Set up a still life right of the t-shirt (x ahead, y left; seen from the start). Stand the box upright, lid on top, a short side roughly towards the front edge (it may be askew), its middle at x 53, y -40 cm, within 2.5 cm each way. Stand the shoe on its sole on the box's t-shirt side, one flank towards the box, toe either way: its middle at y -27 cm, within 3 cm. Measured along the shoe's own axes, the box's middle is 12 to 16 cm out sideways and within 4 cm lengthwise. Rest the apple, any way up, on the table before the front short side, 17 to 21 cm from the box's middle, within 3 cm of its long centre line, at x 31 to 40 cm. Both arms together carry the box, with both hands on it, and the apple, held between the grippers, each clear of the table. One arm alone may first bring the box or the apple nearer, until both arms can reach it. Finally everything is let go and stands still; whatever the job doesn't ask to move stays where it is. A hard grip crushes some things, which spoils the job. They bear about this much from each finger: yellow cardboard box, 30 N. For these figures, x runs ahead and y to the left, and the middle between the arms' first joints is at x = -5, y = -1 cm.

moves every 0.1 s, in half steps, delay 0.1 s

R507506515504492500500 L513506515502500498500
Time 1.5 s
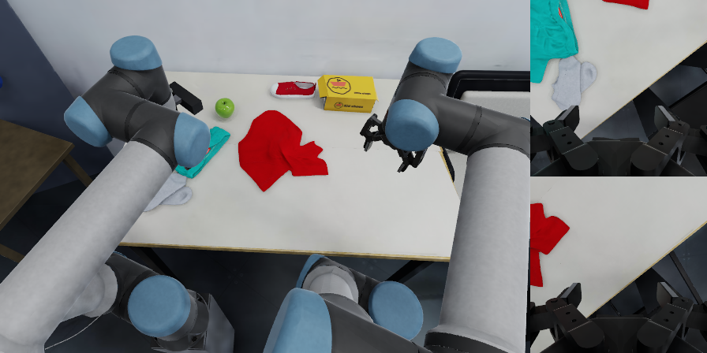C557 R572657362501600499573499432085 L446658364502600499573498432085

R513512533506484500500 L524512528506500496500
R525522558512472501500 L544522551509500491492
R530528572514466501500 L555530562511500489492
R542538599520452500493 L577542586515502485486
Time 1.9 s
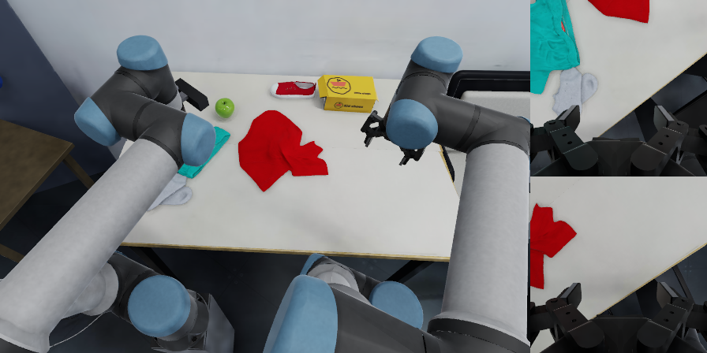C557 R574658367501600503579501438085 L449659369504600502573498432084

R548548616522444500493 L591550601517502483493
R555554630524436502490 L600554612518502480486
R555554630524436502500 L600554612519500482492
R555552630526436502494 L599554610521500482484
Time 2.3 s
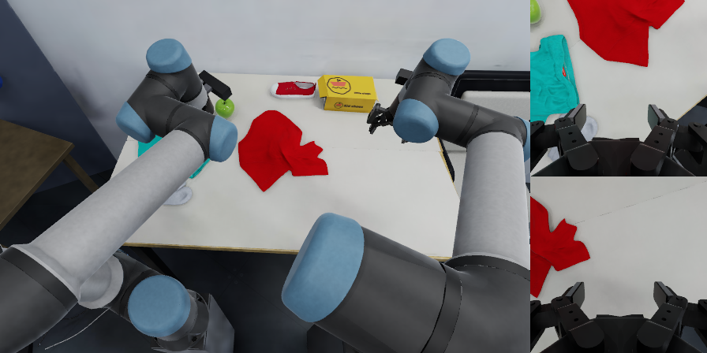C557 R584666391496598520596509474076 L467667390517597515572498431066

R555552632526436500500 L599556610520500480492
R555550632526436500493 L599556610518502480486
R555550632526436500500 L600556612518502480492
R555550632526436502493 L602554612519502482486
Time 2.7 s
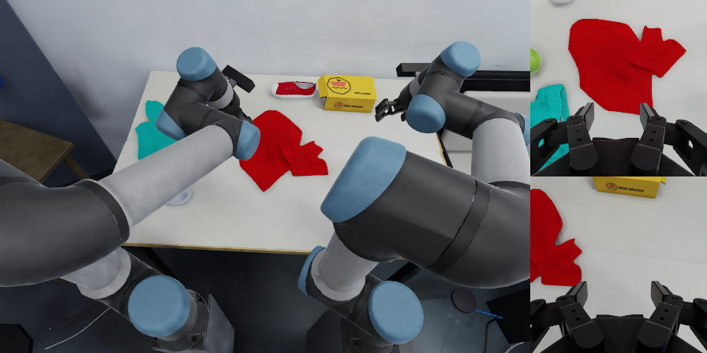C557 R593675415485594532598510516070 L485677411529592528572498431050

R555550632526436502500 L599554610520500480492
R557550632526436502494 L602554612520500480486
R557550630528436500500 L602552612520500480492
R555552630528436500493 L602552612519502482484
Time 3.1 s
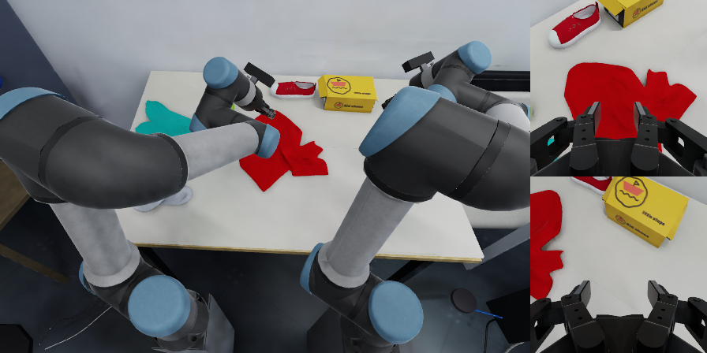C557 R603684440470587539583504555063 L503685432540583540572499430035

R555552632526436502500 L602552612519502482492
R555550632526436502493 L602554612518502480486
R557550630526436502500 L601554610520500480493
R555550628526438500493 L601554610520500480486
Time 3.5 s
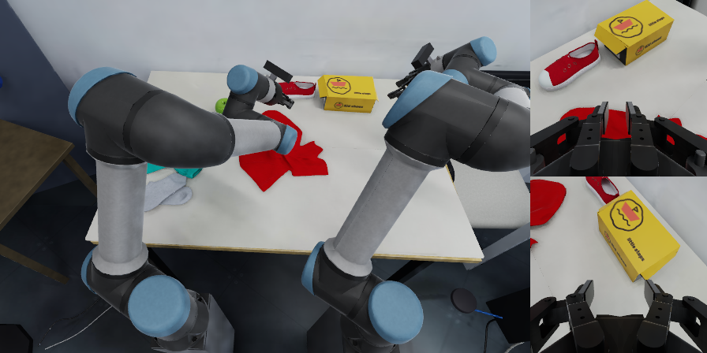C557 R612691461455581538558494581058 L520693450548573548571499430022

R557554626526438502500 L601554610521502482492
R547548609522446500494 L586548595517502485488
R537540589518454501500 L573544578513502487495
R526528566512468501500 L555534556509500489493
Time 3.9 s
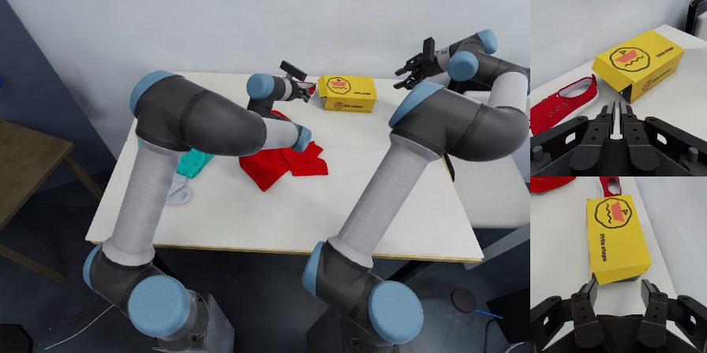C557 R622700484441575531523478595051 L537701471557559557571500429007

R518526551510474501500 L544528545507500491500
R506518526506486502500 L524518520
R501512510502494500500 L511512507
R496506498 L502508496
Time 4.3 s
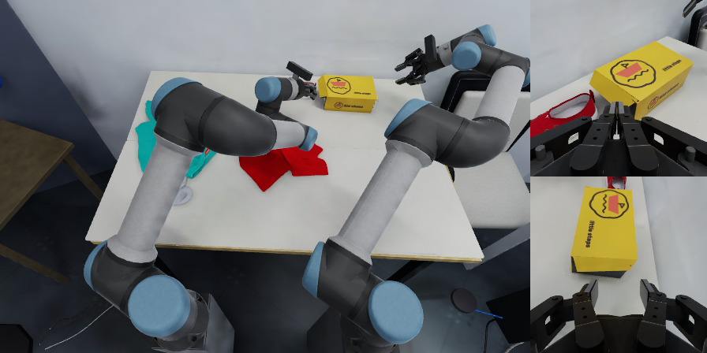C557 R627703494437573526506471596048 L545705480560553560571500429002

R498504498 L502508496
R496502498 L502508498
L502506498
L500504498
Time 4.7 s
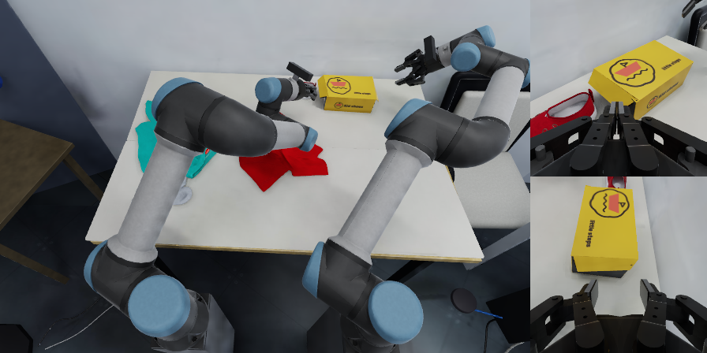C557 R626704494437573526506471596048 L545706480560553560571500429002

hold
hold
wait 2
R496512500 L502512504
R494526500 L504524506
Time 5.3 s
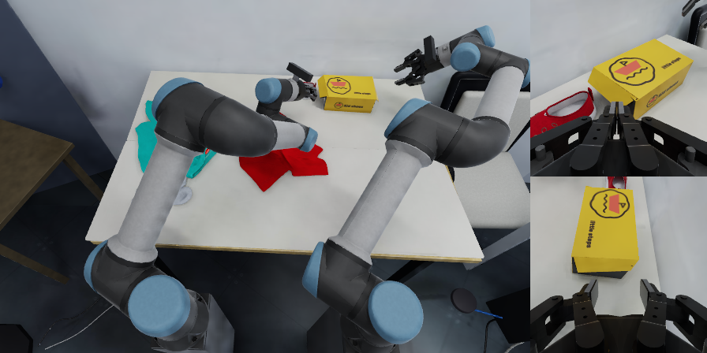C557 R626704494436573526506472596048 L545706480560553560571500429002

R486562501 L511560513500502500499
R480586502500502500500 L515584517
R470602504 L524596526500504500499
R464600505500504502500 L529588530
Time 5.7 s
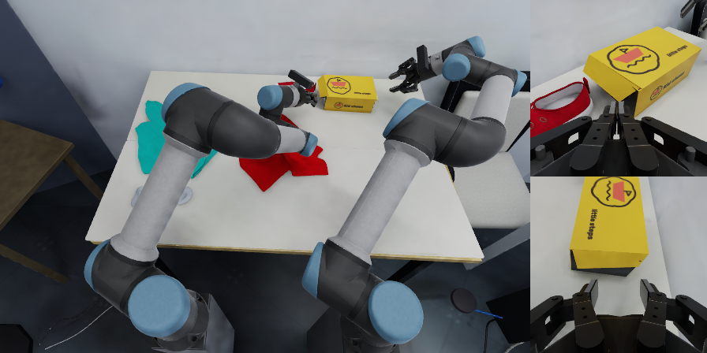C557 R623715494437573526507472596048 L548717482561553559570500428002

R457582510 L539564535
R453566512 L543546535
R463538509 L534520523
R474524500 L523510510
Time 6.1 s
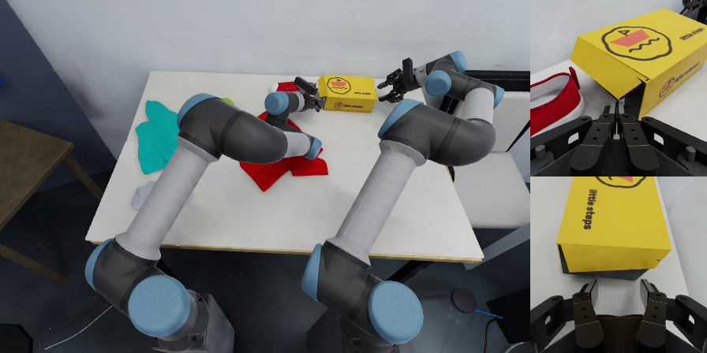C557 R616728496437572527508471595048 L554728488561553559569500428002

R486510497 L512502501
R490506499 L510502501
R492502501 L506504502
R494502498 L506504502
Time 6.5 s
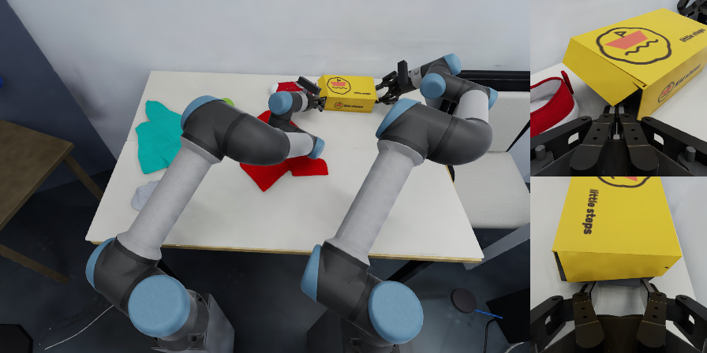C557 R613730496437572527508472596048 L557729488561553559569500428002

R494500498 L506504502
R494500500 L508502499
R494500500 L508502499
R494500500 L506502498
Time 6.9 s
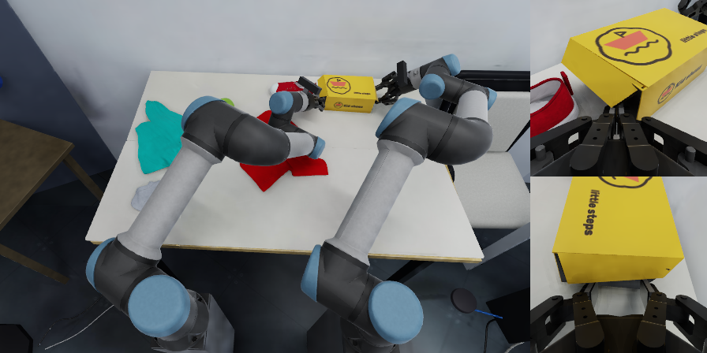C557 R613730496437572527509472595048 L557729489561553559570500428002

R494500500 L506502498
R496500500 L506502498
R494500500 L506502498
R494500500 L506502498
R496500500 L506502498
R496500500 L506502498
R496486500 L506488498
R496472498 L506472496
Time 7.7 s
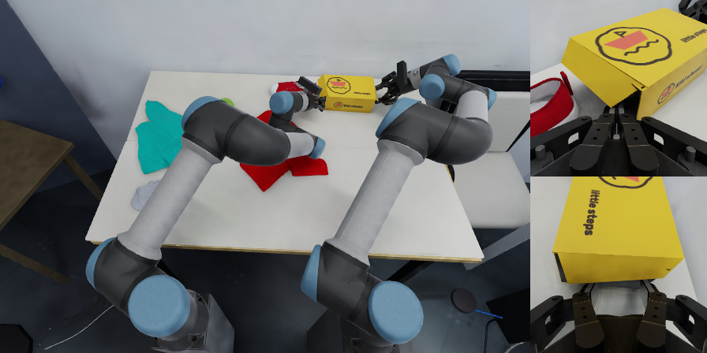C557 R613729496437572527509472595048 L557729489561553559570500428002

R497470488500504500500 L507470491500506500499
R500478480500506500500 L509474489500510500499
R502484472500510500500 L511478489500512500499
R502484474500510500500 L511474489500510500499
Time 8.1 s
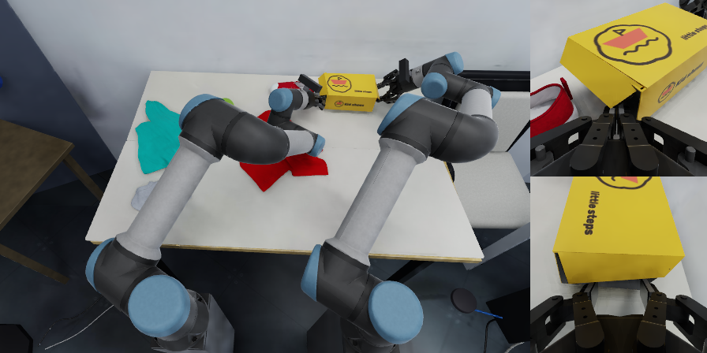C557 R613725493438573529511472595048 L558726488562554557567500426002

R502484472500510500500 L509474489502510498499
R499490482500506500500 L509478493502508498499
R498492480500506502500 L509480493502510498499
R500492478500508502500 L509478491500510500499
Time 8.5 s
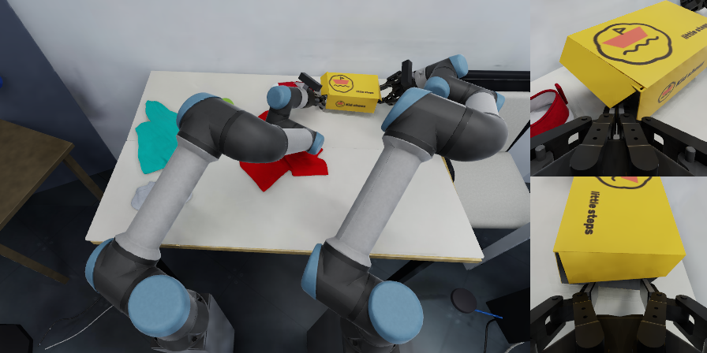C557 R614723489440573532516471594048 L558724486565554554564500423002

R502488470500510502500 L511474487500512500499
R500488472500510500500 L511474489502512498499
R500490472500510500500 L511476489502512498499
R498492478500508502500 L509478491502510498499
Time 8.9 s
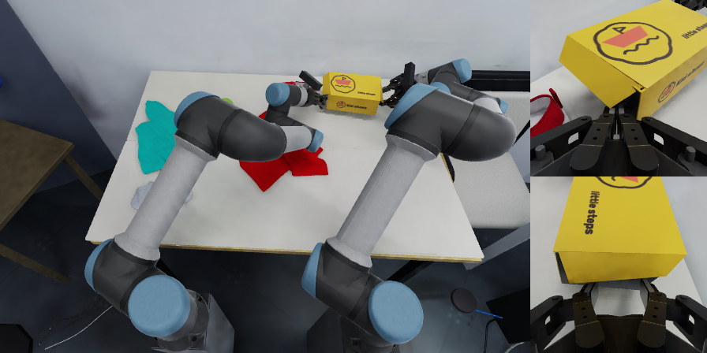C557 R614721484442573536522471593048 L559722485568554549559500419002

R500494476500508502500 L511480489500508500499
R500492474500508502500 L511478487502510498499
R501490468500510500500 L513476485502510498499
R502490470500510500500 L513478485502512498499
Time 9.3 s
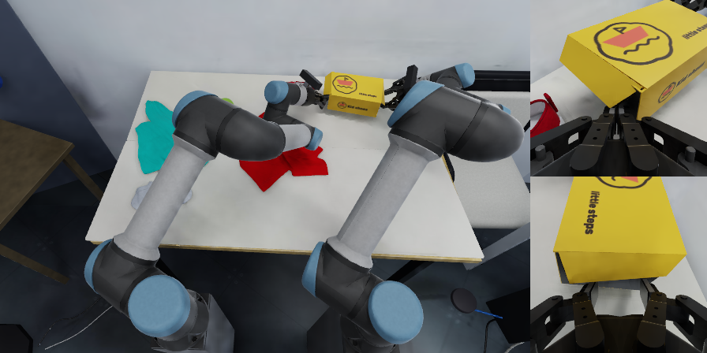C557 R615720480443573539526471592048 L560721483570554546555500417002

R502492470500510500500 L513478485502510500499
R500494480500506502500 L511480487502510500499
R500496478500506502500 L511480487502508498499
R500496476500506502500 L513480485500508498499
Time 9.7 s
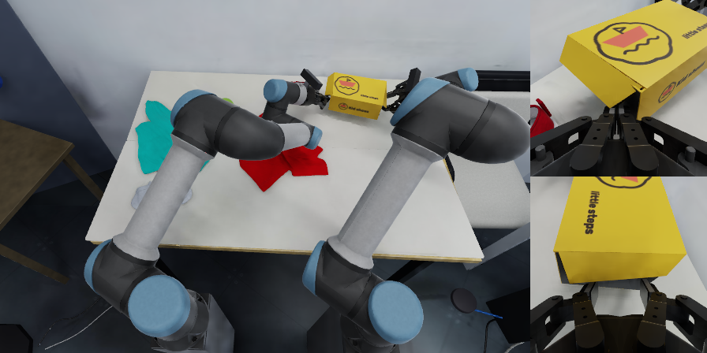C557 R616718474446573542532471590048 L561719481573554542550500413002

R501494468500508500500 L514480481500508498499
R502494470500508500500 L514478481502510500499
R502494470500508500500 L516480479502510498499
R502496470500510502500 L517482483502512498499
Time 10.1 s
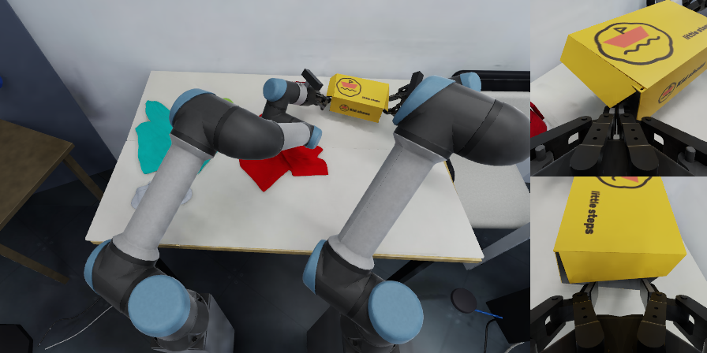C557 R616717469448573545536471589048 L562718478575554539546500411002

R501496468500512502500 L517484485500514498499
R499498468500514502500 L517484487502516500499
R499496468500512500500 L515488487500514500499
R500496470500512500500 L515488489502514498499
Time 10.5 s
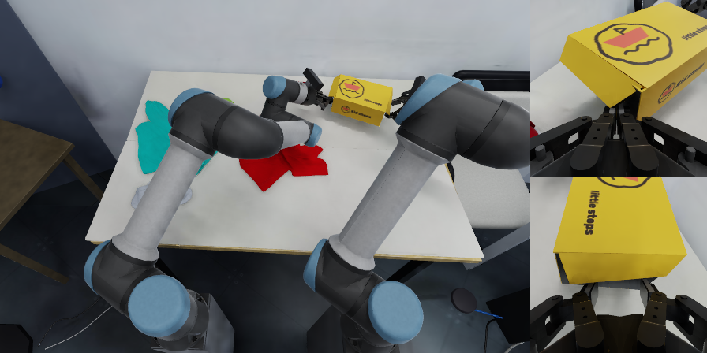C557 R617717463451573549543472586048 L563717476577554533540500408002

R498498476500510500500 L513488491500512498499
R496498476500510502500 L513490491502512498499
R496500474500510502500 L513494489500512500499
R497498468500512502500 L515492489500516498499
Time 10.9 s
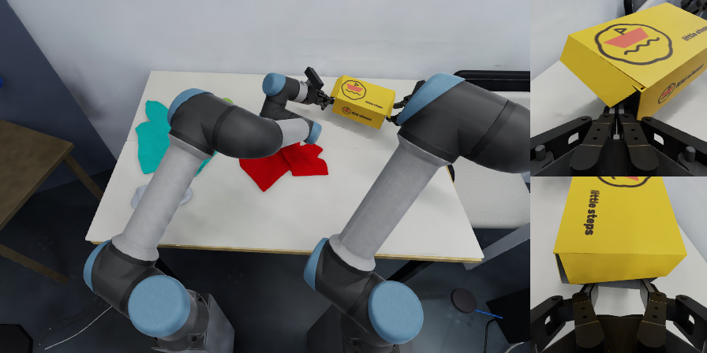C557 R617716458455573552549472583048 L565716475580553528534500406002

R497498468500514500500 L515494489500516500499
R497498468500514500500 L517494489500516498499
R498498472500512500500 L515496489500512500499
R498500472500512502500 L515496489500514498499
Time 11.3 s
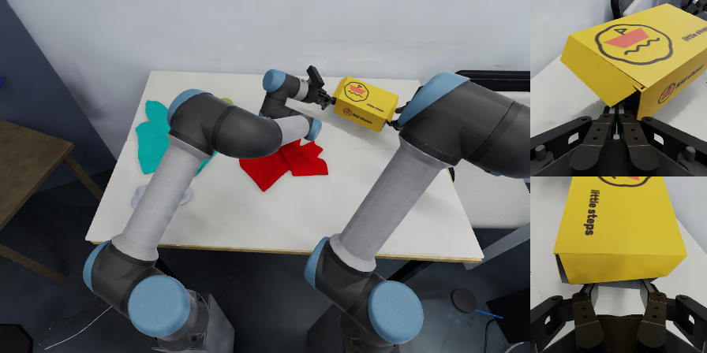C557 R617716452460573555556472578048 L566716474582553521525500403002

R498500470500512502500 L515498487500514500499
R497500468500512502500 L517496485500514498499
R497498468500512500500 L517498485500512500499
R498500470500512500500 L519498484500514498499
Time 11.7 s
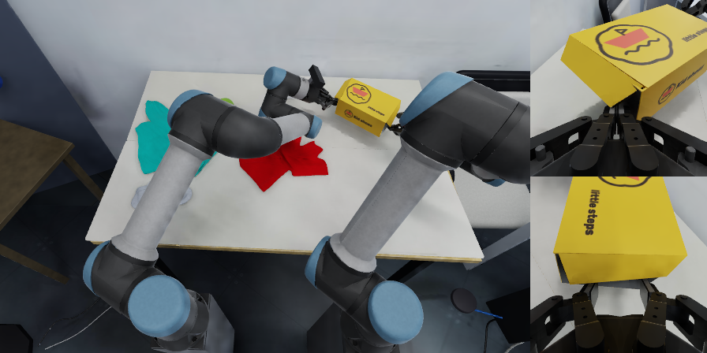C557 R617716446464573558562472574048 L568715472583553515518500402002

R498500476502510500500 L517498487500512500499
R500500476502510500500 L517498485500512498499
R498498472500510500500 L517500483500512500499
R499498468500512500500 L520496480500514498499
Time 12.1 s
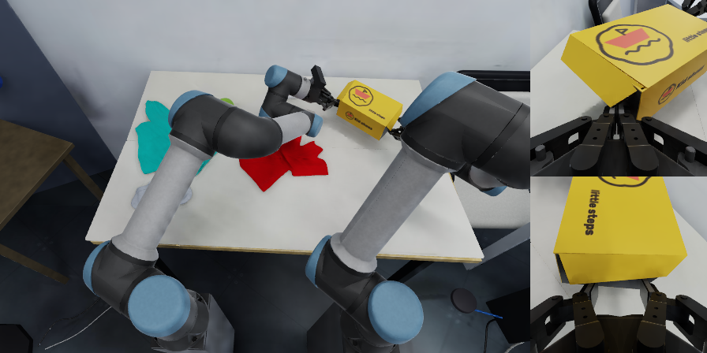C557 R617716442468573561566471570048 L569716471584553511513500401002

R499500468500512502500 L520498480500514500499
R500500470500512502500 L520498480500514500499
R498500478500508500500 L519500484500510500499
R498498478500508500500 L519498484500510498499
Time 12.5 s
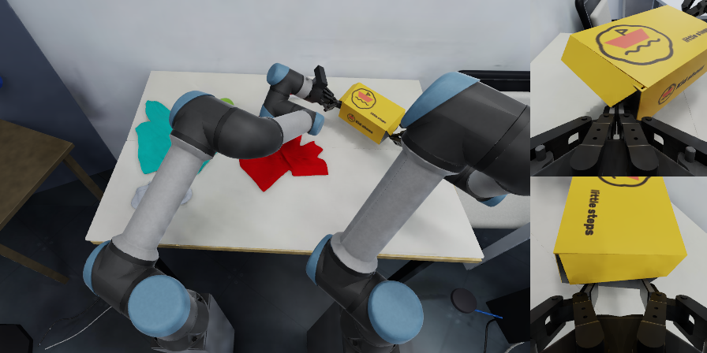C557 R617716436472573563572472564048 L572715468584553504505500400002

R498500474502510500500 L521500482500512498499
R499500468500512500500 L522500478500514500499
R499500468500512500500 L524500478500514500499
R500498470500512500500 L524500478500514500499
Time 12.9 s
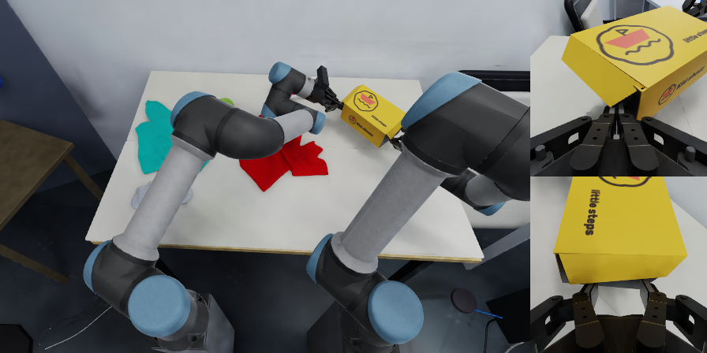C557 R617716431477573564575472559048 L574715466585553499499500400002

R498500480502510500500 L519496484500512498499
R498500480502510500500 L519498482500512498499
R498500476500510502500 L520500480500512498499
R497500468500512502500 L524500478500514500499
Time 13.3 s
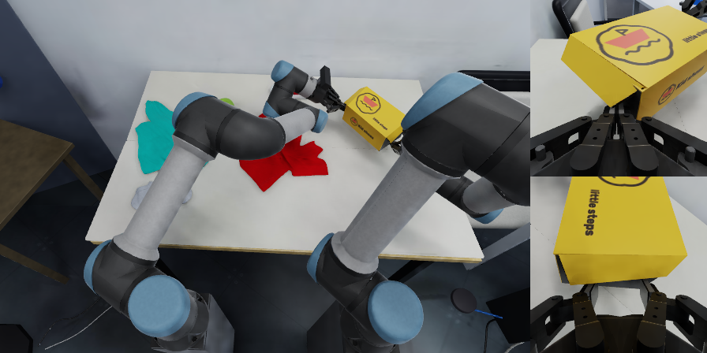C557 R616716426481573566579471554048 L576715464585553493492500400002

R497500468500512500500 L524500478500514500499
R498500470500512500500 L524500478500514500499
R498498470500512500500 L526502476498514498499
R498498470500514500500 L526500476498514498499
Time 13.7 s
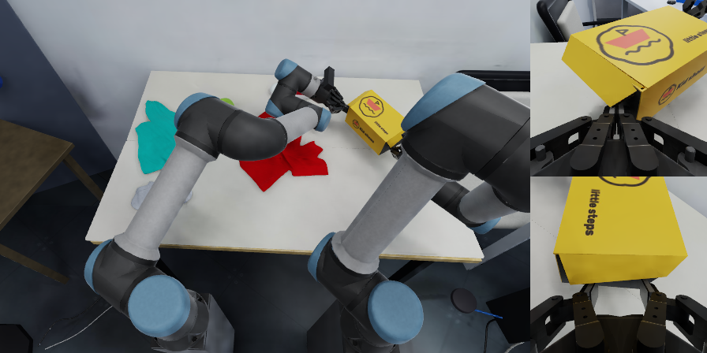C557 R616716420486573567583472548048 L578715461584553487485500401002

R497498468502514500500 L526500476500516498499
R497500468502514500500 L526500476500516500499
R498500470502512500500 L526502476500514500499
R498500472500512500500 L526502476498514500499
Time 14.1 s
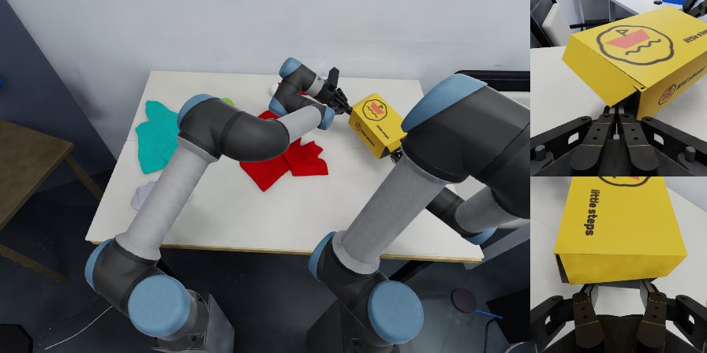C557 R615716414492573568587471540048 L582715458582553480477500403002

R498498472500512500500 L526500474500514498499
R498498470500512500500 L526500474500516498499
R498498470502512500500 L526500474500514498499
R498498474502512502500 L526500476498514500499
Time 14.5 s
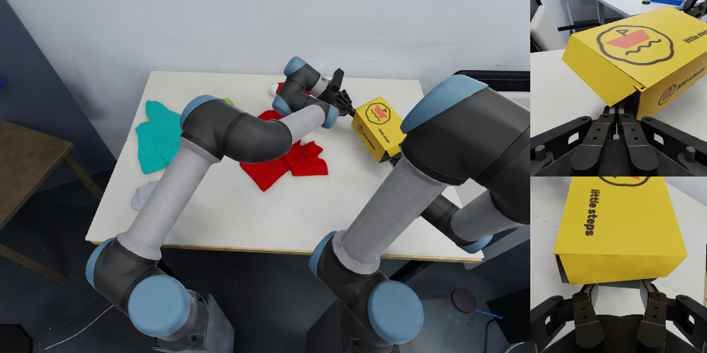C557 R615716410497573568589471534048 L584715456581553475470500404002

R499498484500508502500 L519502482498510500499
R499498486500508500500 L519502482500510500499
R499500486500506500500 L518502480500508498499
R499500482502508500500 L520500478500510498499
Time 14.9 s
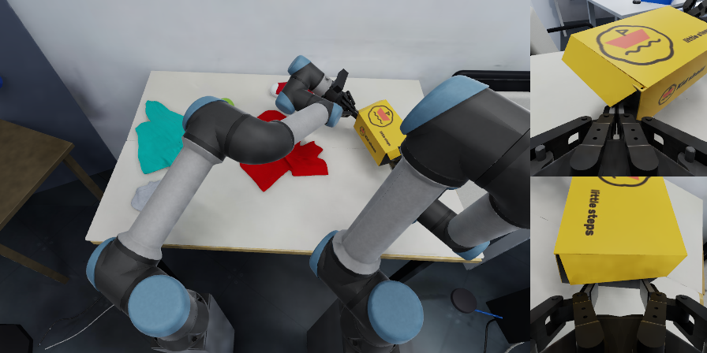C557 R614716405501573568592472528048 L587715453579553470464500407002

R499500484500508500500 L520500480498510498499
R499498484502508500500 L521502482498510500499
R499498488500506500500 L519502482498508500499
R497498488502504500500 L517502483500508500499
